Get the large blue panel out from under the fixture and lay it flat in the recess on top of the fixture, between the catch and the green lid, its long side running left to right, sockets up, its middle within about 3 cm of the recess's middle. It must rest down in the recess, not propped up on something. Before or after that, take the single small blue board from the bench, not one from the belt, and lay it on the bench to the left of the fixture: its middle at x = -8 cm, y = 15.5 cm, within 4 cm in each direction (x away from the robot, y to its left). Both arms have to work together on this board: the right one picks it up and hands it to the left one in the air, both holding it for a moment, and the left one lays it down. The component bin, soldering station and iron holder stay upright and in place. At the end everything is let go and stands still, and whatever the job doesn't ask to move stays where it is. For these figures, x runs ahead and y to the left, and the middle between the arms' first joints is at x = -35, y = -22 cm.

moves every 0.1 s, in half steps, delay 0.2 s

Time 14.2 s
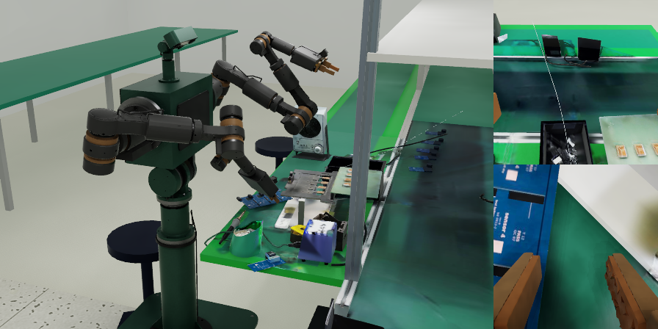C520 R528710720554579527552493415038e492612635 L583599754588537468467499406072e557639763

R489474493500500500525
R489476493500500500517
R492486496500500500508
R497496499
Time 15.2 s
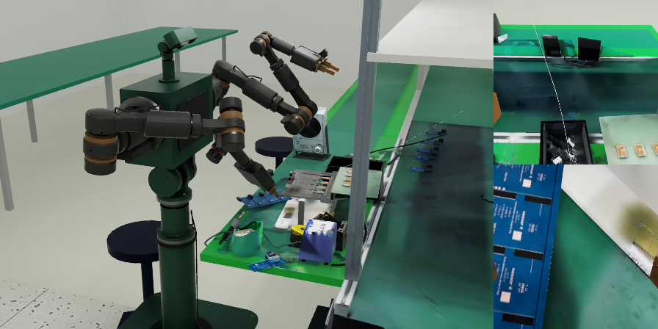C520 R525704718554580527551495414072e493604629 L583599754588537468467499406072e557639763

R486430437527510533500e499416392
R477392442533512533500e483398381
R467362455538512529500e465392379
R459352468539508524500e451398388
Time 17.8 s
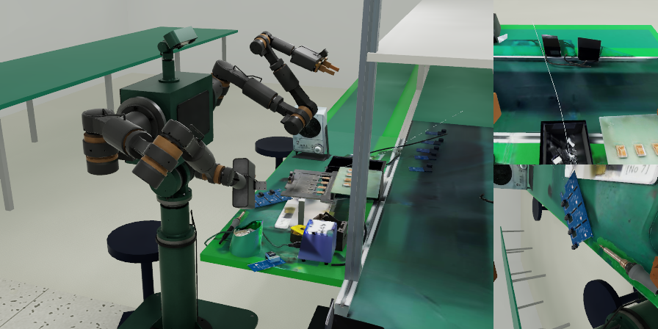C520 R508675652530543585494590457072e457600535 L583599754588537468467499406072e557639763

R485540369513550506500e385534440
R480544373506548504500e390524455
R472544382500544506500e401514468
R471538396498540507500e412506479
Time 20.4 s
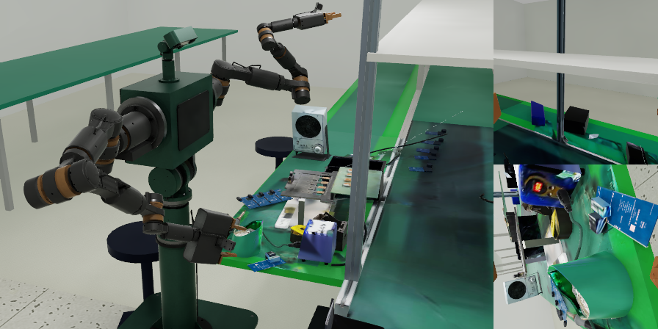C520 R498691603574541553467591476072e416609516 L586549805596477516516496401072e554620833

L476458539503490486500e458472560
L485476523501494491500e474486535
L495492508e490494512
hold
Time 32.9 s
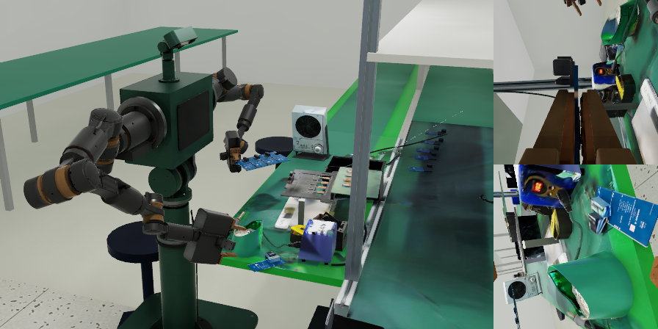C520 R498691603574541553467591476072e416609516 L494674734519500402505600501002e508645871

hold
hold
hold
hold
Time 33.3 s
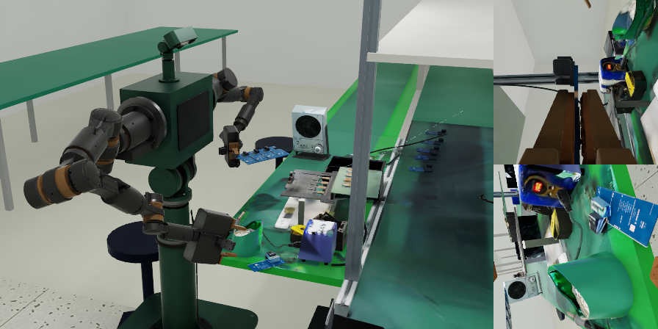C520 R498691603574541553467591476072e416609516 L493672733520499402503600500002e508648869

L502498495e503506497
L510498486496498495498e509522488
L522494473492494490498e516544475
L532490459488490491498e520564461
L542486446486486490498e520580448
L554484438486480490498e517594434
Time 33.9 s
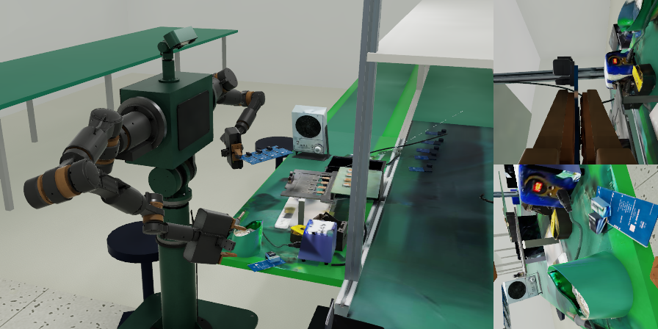C520 R498691603574541553467591476072e416609516 L499672728524493403509599496002e511656864

L562482431486474490498e509602420
L570480428487470494498e499606409
L579480429489466500498e487604400
L584486432491464505498e474598392
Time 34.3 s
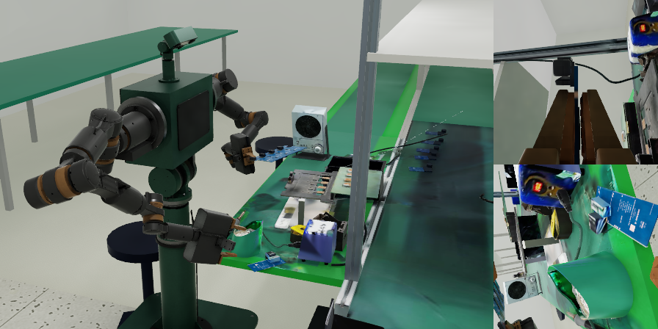C520 R498691603574541553467591476072e416609516 L513669713542482411518598489002e512676848

L583494436495464510498e463592386
L580504446501464515498e455580387
L570514453503466520498e449566389
L560522459506470523498e446554396
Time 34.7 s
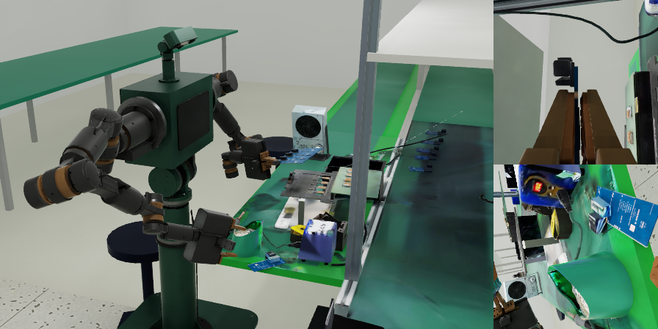C520 R498691603574541553467591476072e416609516 L533668700567484427515599493002e506695826

L545526467508476523498e448540408
L533528473506482521498e456526426
L520522480504488518498e466518446
L509512488504494511498e478508470
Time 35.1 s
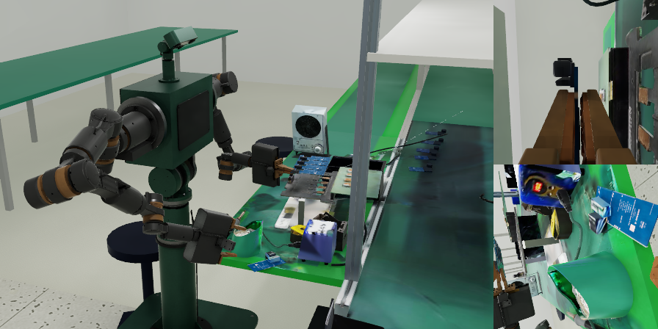C520 R498691603574541553467591476072e416609516 L543674693581501441499600500002e496705807

L502504495e492502490
hold
hold
hold
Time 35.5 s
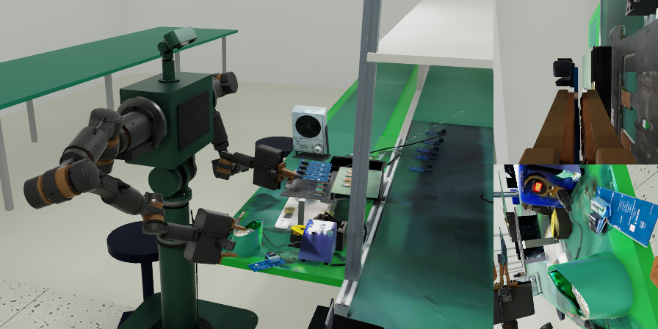C520 R498691603574541553467591476072e416609516 L545676691582506443494600502002e493707801

hold
L500518500501500504498e499500509
L500550500502502510498e493500515
L501554502502500512498e489500517
L501528502502498506498e493500505
L500504500
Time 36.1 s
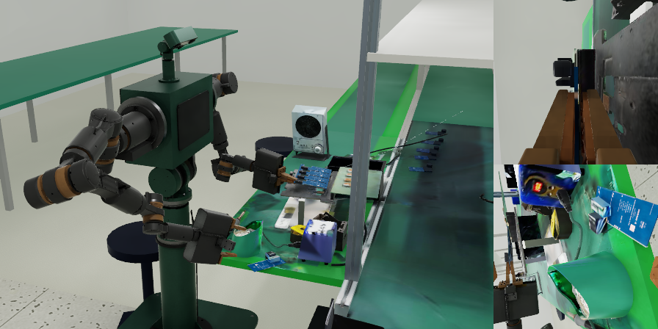C520 R498691603574541553467591476072e416609516 L545684691581512443488599503002e492707802

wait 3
L500502500
L500504500
L500506500
L500506500
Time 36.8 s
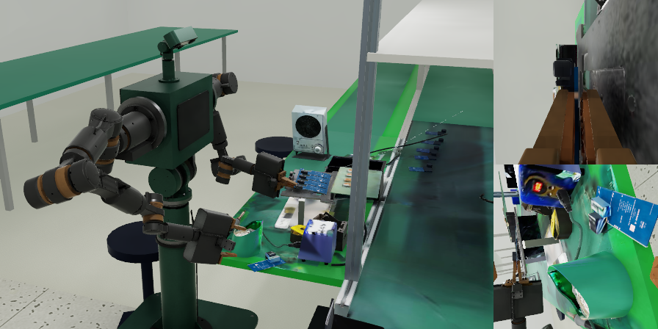C520 R498691603574541553467591476072e416609516 L545685692582512444488599503002e491707803

hold
L500502500
L500504500
L500506500
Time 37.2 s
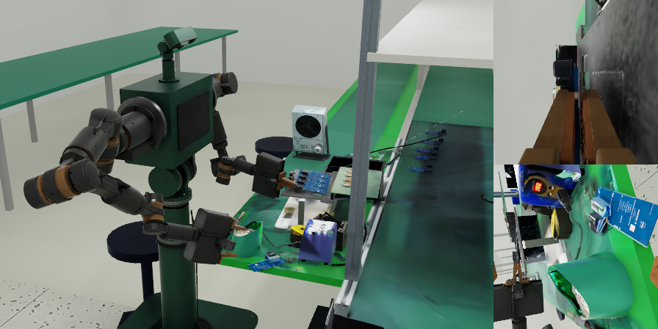C520 R498691603574541553467591476072e416609516 L545685691582512444488599503002e491707803

L500504500
hold
L500504500
L500506500
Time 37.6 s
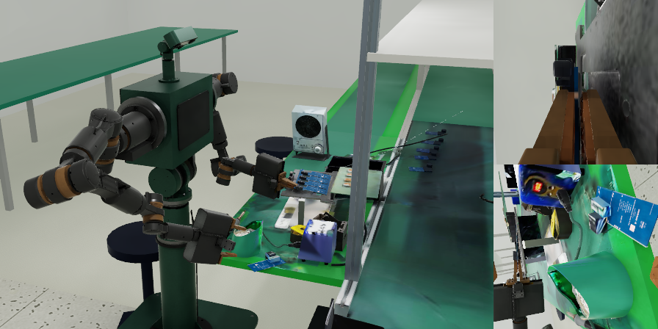C520 R498691603574541553467591476072e416609516 L545686691582511444488599503002e491707804

L500506500
L500500500
L500500500
hold
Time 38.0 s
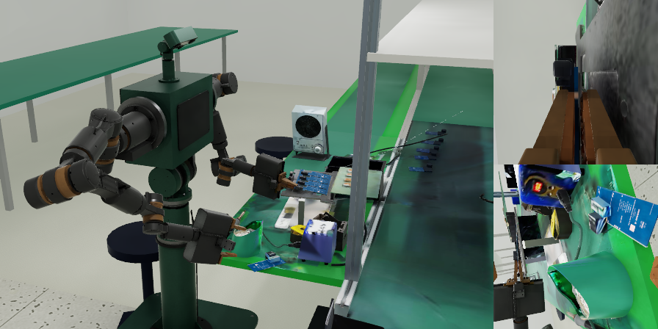C520 R498691603574541553467591476072e416609516 L545686691582511444489599503002e491707804

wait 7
L500498500500500500514
L500496500500500500508
L500492500500500500509
L500492500502500499506
L491494505
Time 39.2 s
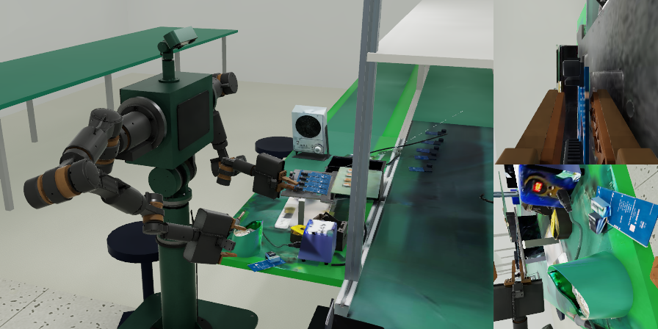C520 R498691603574541553467591476072e416609516 L545685691582511444488599502013e491707804

L482500509500502500500
L478502510
L479500512500502500500
L476500511
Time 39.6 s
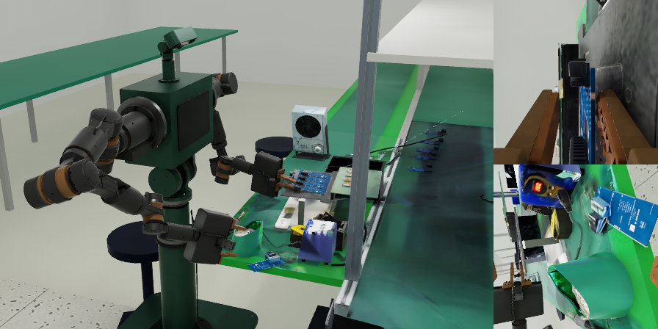C520 R498691603574541553467591476072e416609516 L542685693582511443489599503016e489707805

L476500511500504500500
L478500510
L481500511
L488482507499502496519
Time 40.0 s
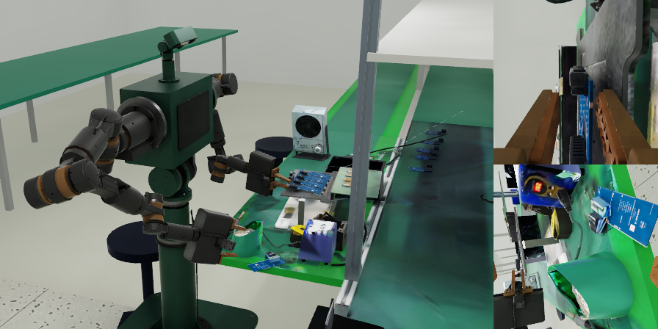C520 R498691603574541553467591476072e416609516 L537685695580511441488599503016e487707808

L495466504497502492519
L499462504495500493528
L501460504495500493518
L501460502495500491527
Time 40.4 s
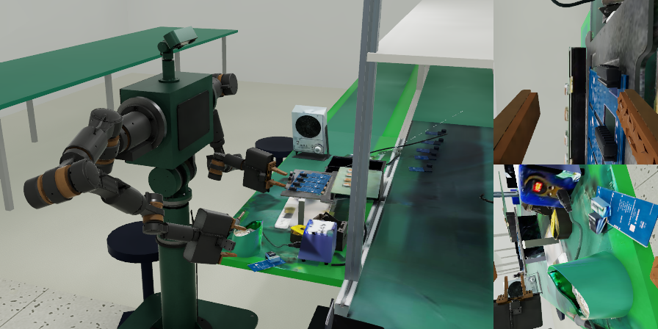C520 R498691603574541553467591476072e416609516 L536680697580507441491600500044e487706809

L501460502495500491519
L501476502499500496510
L500494500
hold
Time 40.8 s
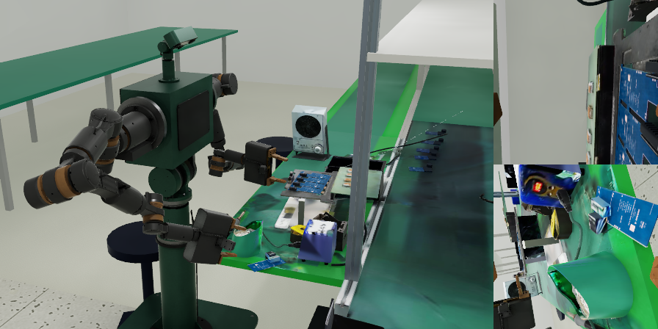C520 R498691603574541553467591476072e416609516 L536673698580502441496600498071e488706809

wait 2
L498504501497502503500e498500505
L487520498492508513500e485500518
L473536497485514529500e467498531
L459550498478518544500e452496543
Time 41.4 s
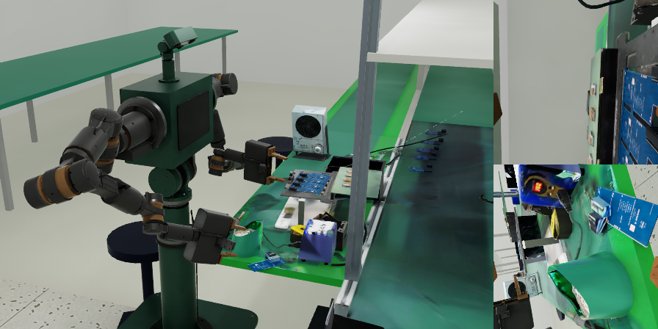C520 R498691603574541553467591476072e416609516 L534674696578503438492600495071e485706811

L443558501473520554500e441492553
L430556506468520565500e431486563
L419550512464518572500e426478567
L412538517464518577500e425470570
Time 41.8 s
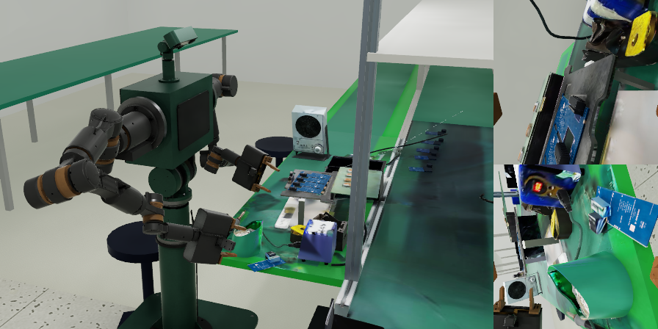C520 R498691603574541553467591476072e416609516 L522685696563517424450584478071e474704821

L413522523462516577500e428462571
L415506524462510577500e433458567
L425494527467508574500e440456558
L437484527470508564500e449456552
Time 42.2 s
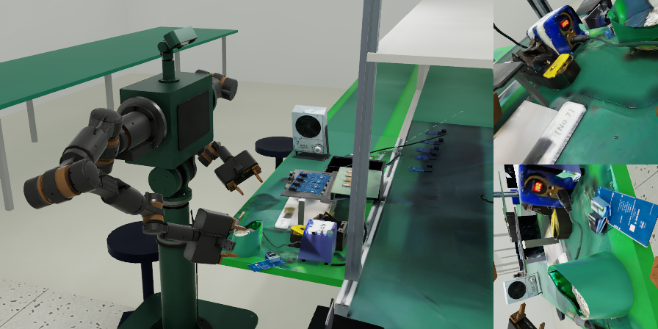C520 R498691603574541553467591476072e416609516 L502689700540523411411531468071e460697835

L451482524477504553500e460460542
L464484519483502540500e472470529
L481488511489502523500e485482518
L493498505498500507500e494494506
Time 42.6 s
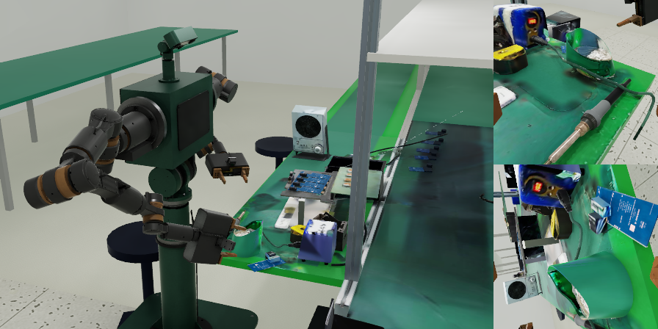C520 R498691603574541553467591476072e416609516 L491685704528519406406486470071e451690844

hold
hold
hold
hold
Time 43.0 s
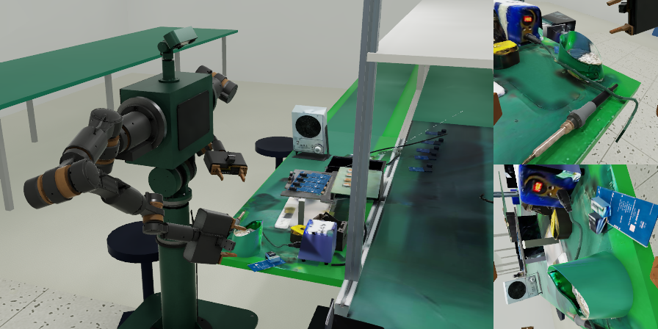C520 R498691603574541553467591476072e416610516 L491685705527519406406483470071e450688846

R504506499499502498500e506506500
R516522490500504494500e519522500
R527540486500506489500e532542501
R531556487502506487500e544564503
R528564494505506483500e545582507
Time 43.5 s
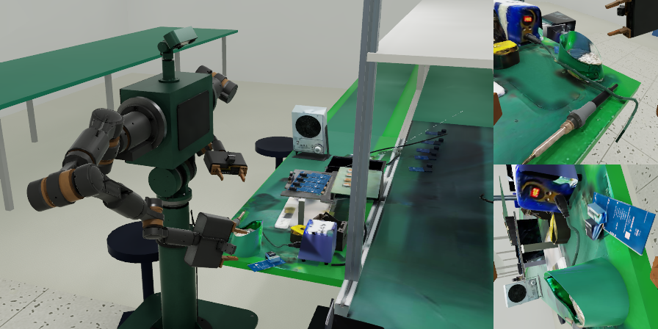C520 R501696601577537551470593477072e420616516 L491685705527519406406483470071e450688846

R520564503509506478500e543598512
R508562516513504478500e535608519
R494556525518504479500e521610524
R481546530520504480500e510606528
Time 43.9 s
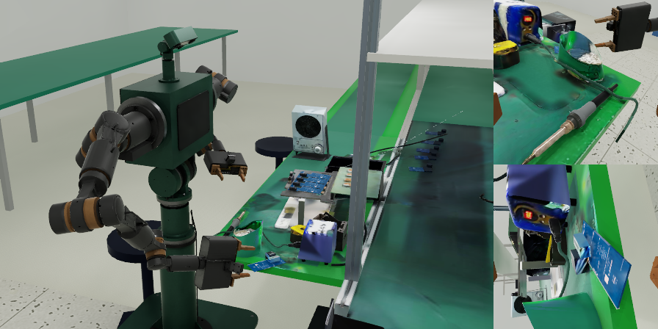C520 R507708601585521549485598484072e428634519 L491685705527519406406483470071e450688846

R473538531518502485500e501590527
R475528526515502488500e495568523
R484514514510502492500e497542516
R492506507e498514505
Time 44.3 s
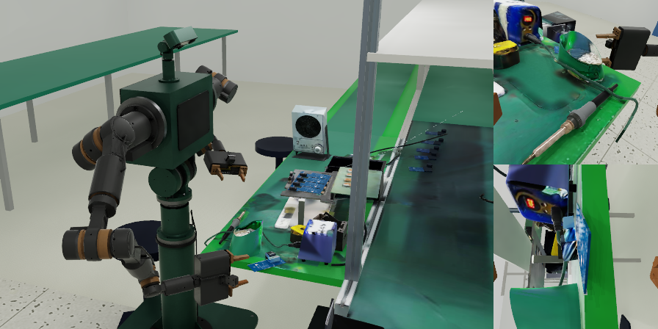C520 R503716607587502549499600498072e430652523 L491685705527519406406483470071e450688846

hold
hold
hold
hold
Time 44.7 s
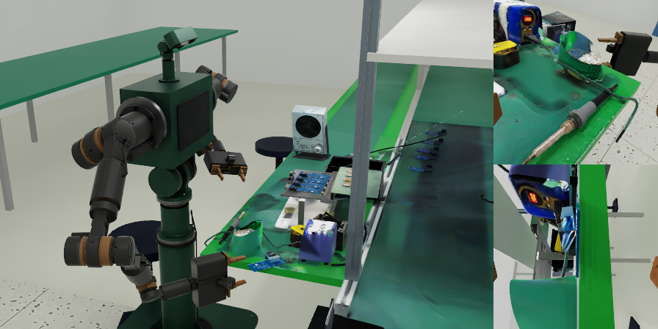C520 R502716608587500548500600500072e430656525 L491685705527519406406483470071e450688846

R505502502500498500483
R513502506500498500483
R513500506500500500492
R511498507
R510500505500500500482
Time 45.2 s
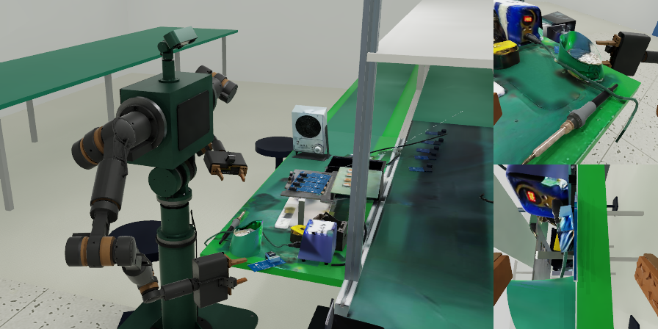C520 R503717608587500549500600500057e431656525 L491685705527519406406483470071e450688846

R510500505500500500482
R508500504500500500491
R508500504
R508500504
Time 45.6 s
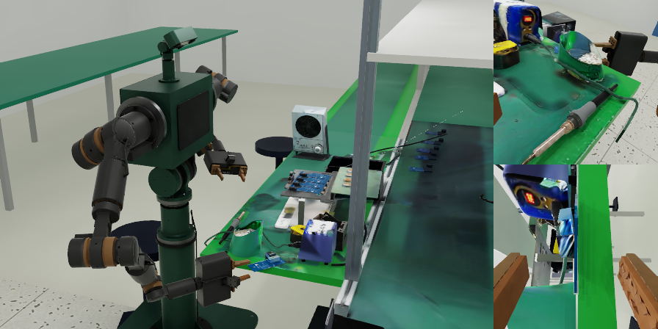C520 R505717609587500549500600500040e432657526 L491685705527519406406483470071e450688846

R508500504
R505500502
R503500503500500500482
R505500502500500500482e514496503
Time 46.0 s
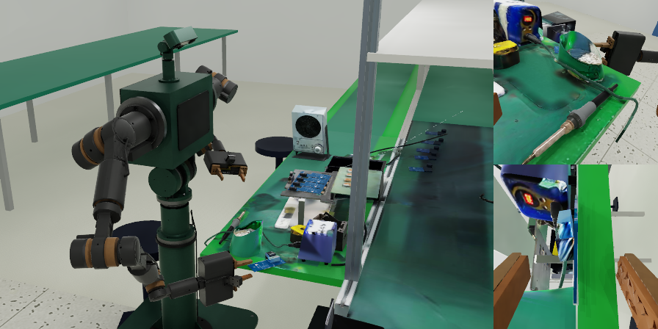C520 R507717610587500549500600500040e433657526 L491685705527519406406483470071e450688846

R505500502500500500491e514496503
R505500502
R505502502
R503500503
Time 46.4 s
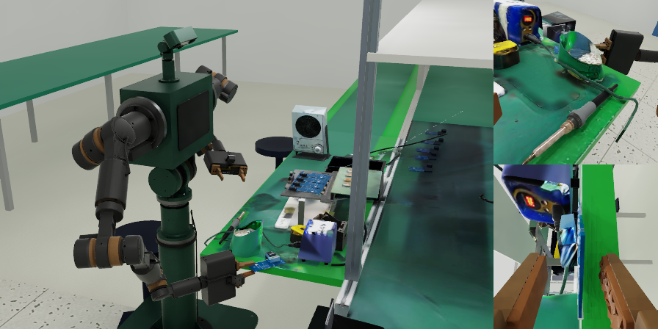C520 R508716610587500549500600500023e435657527 L491685705527519406406483470071e450688846

R503500503
R505500502
R505500502
R505500502
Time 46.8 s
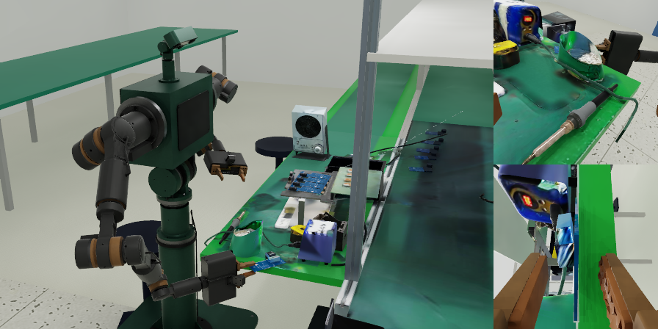C520 R509717611587500549500600500023e435657527 L491685705527519406406483470071e450688846

R503500503
R503500501500500500477
R500500500500500500477
R500500500500500500487
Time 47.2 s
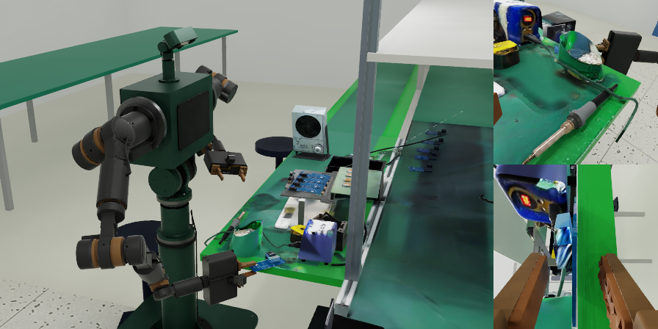C520 R509717611587500549500600500013e436657528 L491685705527519406406483470071e450688846

hold
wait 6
R500480500
R500458500
R499434503497486503499
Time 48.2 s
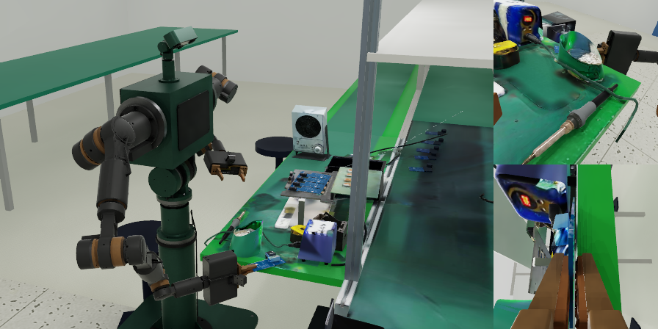C520 R510716611587501549499600500002e435654526 L491685705527519406406483470071e450688846

R498418507492472507499
R501408504491470505499
R501408504492470507499
R500412513490468508499
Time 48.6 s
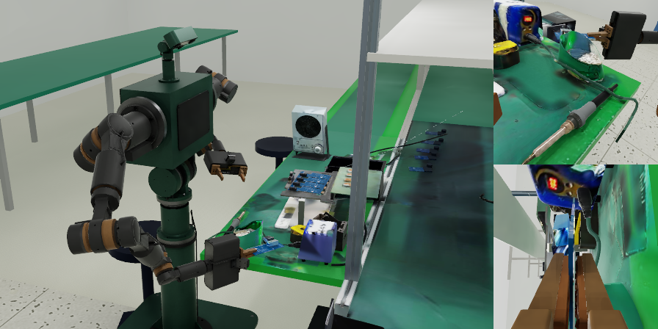C520 R509699613577506563496600496002e433638521 L491685705527519406406483470071e450688846

R501414521489468506499
R501418532491468503499
R500420540491468505499
R499424549491468505499
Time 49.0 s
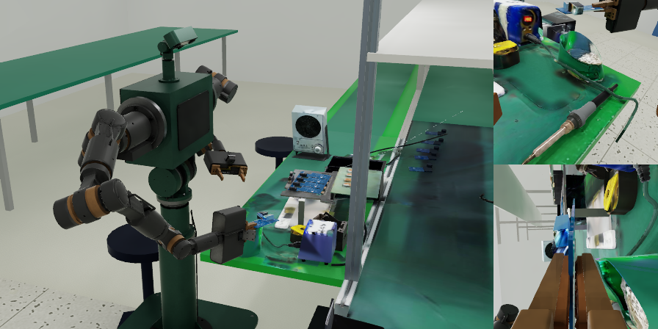C520 R509681618558516580491599487002e431617518 L491685705527519406406483470071e450688846

R499428556491468505499
R500460534494482502499
R503490508
hold
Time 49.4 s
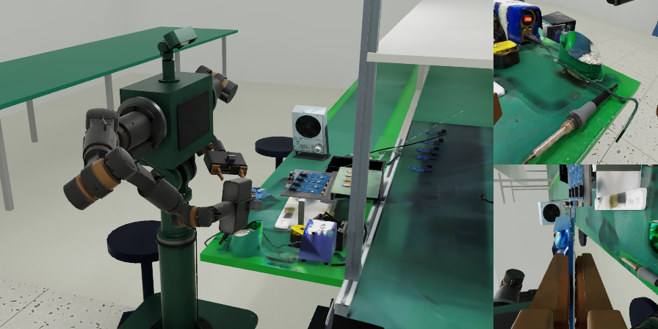C520 R508667629540522589491598480002e435605521 L491685705527519406406483470071e450688846

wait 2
R500502506500498500499e510498503
R504506524501490502499e537498514
R507512549501480504499e570498530
R509518571499472504499e599496549
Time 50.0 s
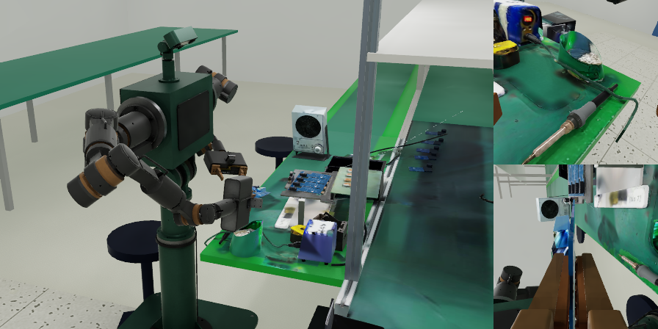C520 R509668631537522590490598480002e441604524 L491685705527519406406483470071e450688846

R504522588498464507499e617492571
R498522601495458508499e624486591
R493526605490456508499e622480609
R484524604486454507499e612476623
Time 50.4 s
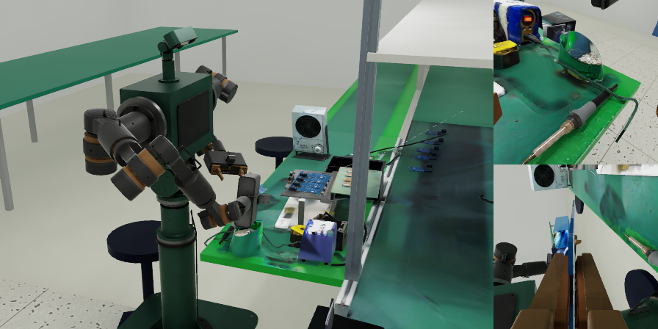C520 R510672649511524596490597477002e462602538 L491685705527519406406483470071e450688846

R478524597484454508499e595474629
R475520585483458506499e576476628
R477518572482466504499e553478613
R481512554486474503499e536484587
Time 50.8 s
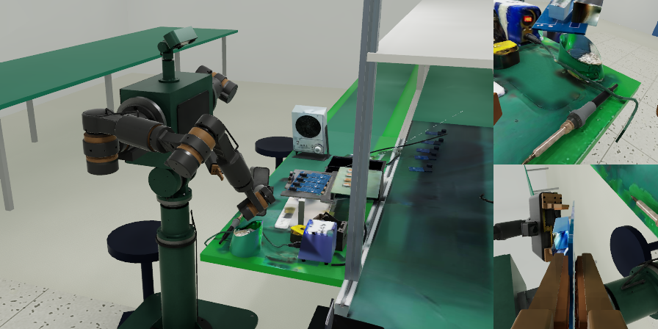C520 R505677670477534591493593463002e482598562 L491685705527519406406483470071e450688846

R487508530490484502499e519490553
R495504510496496499499e505496519
hold
hold
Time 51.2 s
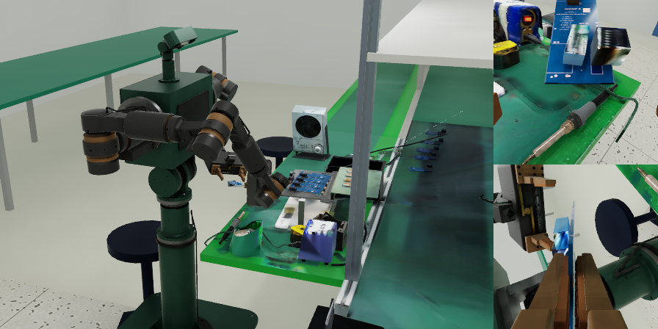C520 R502679677466541585498590456002e488595576 L491685705527519406406483470071e450688846

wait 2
L507506478e517522477
L519514436497502499500e544558433
L522510426e549562423
L512500464e526530461
